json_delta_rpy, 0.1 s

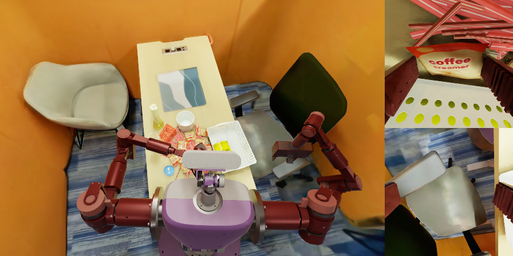R 308 -417 165, -2 -2 -100, 3 100 -3, 92. L 336 -61 19, 17 -29 -94, 87 50 0, 62. Camera -91 45 1225, 47 1 -88, 2 -100 0

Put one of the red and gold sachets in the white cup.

{"left": {"position": {"x": -2.2, "y": 9.4, "z": 16.7}, "rotation": {"roll": 0.1, "pitch": 0.2, "yaw": 0.2}, "grip": 0.52}}
